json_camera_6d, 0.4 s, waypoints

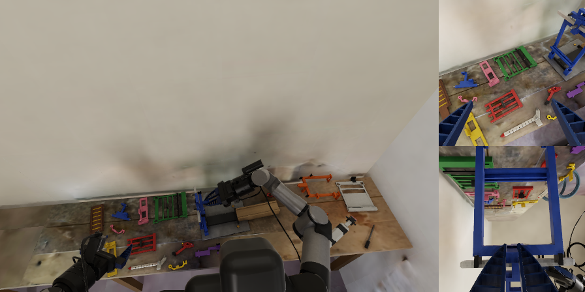R -61 262 1062, -84 47 29, 19 74 -64, 14. L -380 364 845, 24 -21 95, 96 21 -20, 102. Camera 1203, -3 -65 -76
{"right": {"position": [-0.061, 0.262, 1.062], "rotation": [0.515, 0.480, 0.710, 0.191, 0.744, -0.641], "gripper": 0.014}, "left": {"position": [-0.380, 0.364, 0.845], "rotation": [0.164, -0.955, -0.248, 0.957, 0.215, -0.195], "gripper": 0.102}}

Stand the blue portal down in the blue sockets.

{"right": {"position": [-0.062, 0.268, 1.067], "rotation": [0.519, 0.479, 0.708, 0.192, 0.742, -0.643], "gripper": 0.000}, "left": {"position": [-0.380, 0.364, 0.845], "rotation": [0.164, -0.955, -0.248, 0.957, 0.215, -0.195], "gripper": 0.102}}
